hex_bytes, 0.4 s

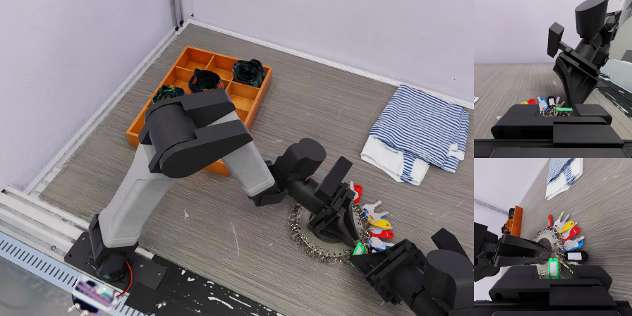R 241 685 234, -22 56 80, 63 71 -33, 18. L 243 701 289, 79 20 -58, -58 -5 -81, 17. Camera 719, 1 82 57, 100 -1 0

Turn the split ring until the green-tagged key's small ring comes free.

82381F7AF7F77E47F0FFF8317FE7A3800800800C67
